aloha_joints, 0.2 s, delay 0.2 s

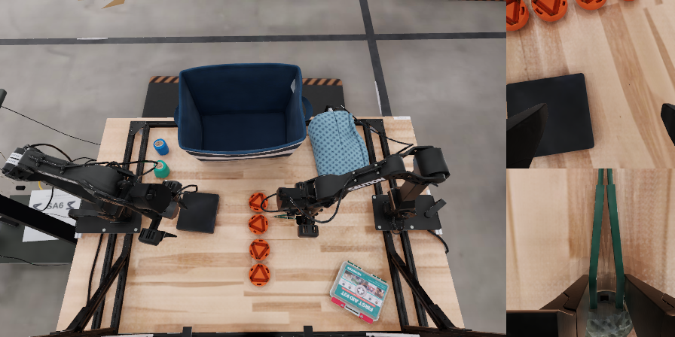R joints 3 99 55 -36 1 3, -13 -144 32, 0 17 -99, 100 -1 0, 24. L joints -16 55 48 -52 0 0, -68 229 180, -14 -50 -86, -96 28 0, 79. Camera -301 9 1037, 42 0 -91, -1 -100 -1
[-0.282, 0.954, 0.843, -0.911, 0.005, -0.002, 0.99, 0.060, 1.728, 0.957, -0.627, 0.010, 0.048, 0.30]

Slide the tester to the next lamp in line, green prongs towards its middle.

[-0.282, 0.954, 0.843, -0.911, 0.005, -0.002, 1.00, 0.147, 1.761, 0.946, -0.583, 0.026, 0.137, 0.60]
